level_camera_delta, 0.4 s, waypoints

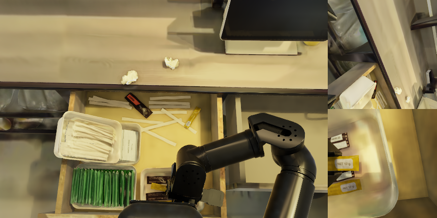R 47 1055 37, -7 100 2, -20 1 -98, 19. L -540 706 131, 41 59 70, 86 2 -52, 105. Camera 904, 0 95 31, 100 0 0

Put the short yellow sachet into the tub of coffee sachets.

R502504498500500500521
